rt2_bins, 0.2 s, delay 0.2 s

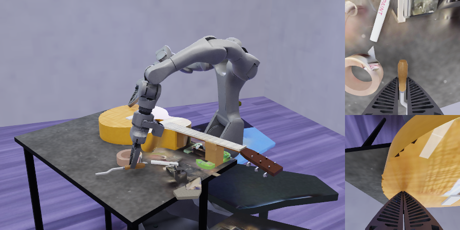R 487 -248 114, 69 20 -70, -28 96 0, 0. L 623 343 47, 25 -3 -97, 9 100 0, 20. Camera 942 1755 796, -31 -89 -34, -94 33 0

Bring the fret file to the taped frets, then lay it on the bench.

0 128 128 128 128 128 128 255 129 127 122 128 128 128 255
